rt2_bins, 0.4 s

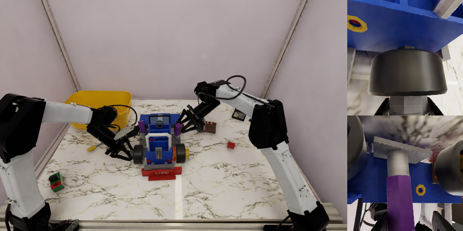R 379 -39 120, -32 76 -56, -92 -39 0, 48. L 275 175 59, -21 -72 -66, -94 -4 35, 42. Camera -161 -1 647, 76 0 -65, 0 -100 1

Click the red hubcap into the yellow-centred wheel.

0 121 93 139 115 86 151 125 128 128 128 128 128 128 255
